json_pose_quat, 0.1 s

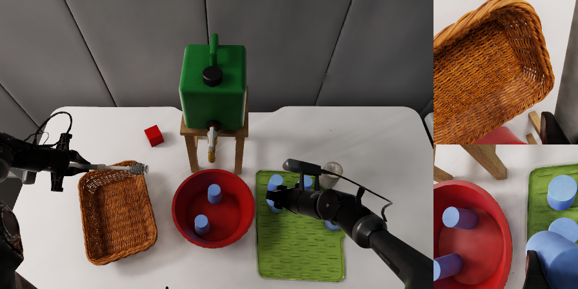R 318 -158 148, 46 32 -83, 1 -94 -35, 38. L 373 366 170, 30 -38 -87, 94 -3 34, 14. Camera -6 -23 896, 54 4 -84, 5 -100 -2
{"right": {"position": [0.318, -0.158, 0.148], "rotation": [0.175, -0.956, 0.038, -0.233], "gripper": 0.038}, "left": {"position": [0.373, 0.366, 0.170], "rotation": [0.251, 0.716, 0.652, -0.018], "gripper": 0.014}}

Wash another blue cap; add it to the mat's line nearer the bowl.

{"right": {"position": [0.296, -0.134, 0.146], "rotation": [0.219, -0.958, 0.012, -0.186], "gripper": 0.000}, "left": {"gripper": 0.000}}
